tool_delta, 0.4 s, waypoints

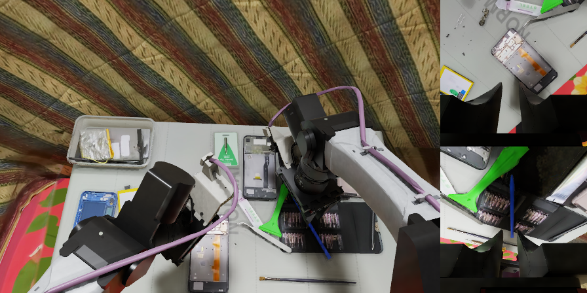R 182 729 237, 0 100 -2, 90 0 44, 20. L -43 677 186, 43 81 40, 68 0 -74, 24. Camera 784, 1 89 46, 100 -1 0

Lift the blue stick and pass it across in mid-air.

R500500500500500500501 L508500491500506499501
